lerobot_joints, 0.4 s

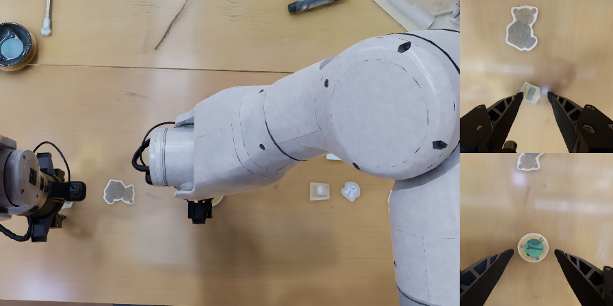R joints -158 100 130 -102 111 36 -1, 276 44 35, -1 0 -100, 100 0 -1, 74. L joints 145 68 -77 -120 -68 1 -2, 249 315 14, -3 0 -100, -100 -4 3, 44. Camera 149 0 858, 23 0 -97, 0 -100 0
{"right_j1.pos": -157.8, "right_j2.pos": 100.0, "right_j3.pos": 129.9, "right_j4.pos": -101.7, "right_j5.pos": 110.9, "right_j6.pos": 35.8, "right_j7.pos": -1.0, "right_grip.pos": 90, "left_j1.pos": 144.7, "left_j2.pos": 68.4, "left_j3.pos": -77.0, "left_j4.pos": -120.3, "left_j5.pos": -67.7, "left_j6.pos": 1.0, "left_j7.pos": -2.4, "left_grip.pos": 53}

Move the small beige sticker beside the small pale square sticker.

{"right_j1.pos": -157.8, "right_j2.pos": 100.0, "right_j3.pos": 129.9, "right_j4.pos": -101.7, "right_j5.pos": 110.9, "right_j6.pos": 35.8, "right_j7.pos": -1.0, "right_grip.pos": 90, "left_j1.pos": 145.0, "left_j2.pos": 68.3, "left_j3.pos": -77.1, "left_j4.pos": -120.1, "left_j5.pos": -67.7, "left_j6.pos": 1.0, "left_j7.pos": -2.3, "left_grip.pos": 35}
